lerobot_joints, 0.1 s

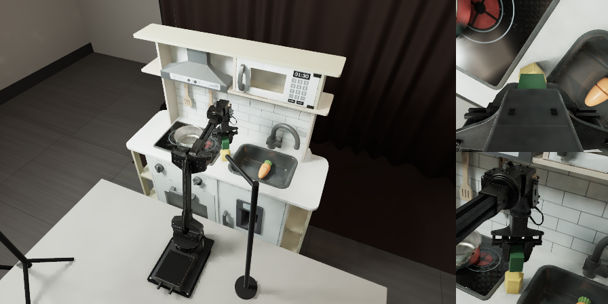R joints 2 12 -15 0 92 -30, 345 10 85, 0 0 -100, 53 -85 1, 26. Camera -436 -312 818, 68 27 -68, 37 -93 0
{"j1.pos": 2.0, "j2.pos": 11.9, "j3.pos": -14.5, "j4.pos": -0.3, "j5.pos": 92.4, "j6.pos": -29.8, "grip.pos": 52}

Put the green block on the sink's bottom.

{"j1.pos": -3.8, "j2.pos": 12.0, "j3.pos": -15.2, "j4.pos": -0.1, "j5.pos": 93.2, "j6.pos": -36.5, "grip.pos": 31}
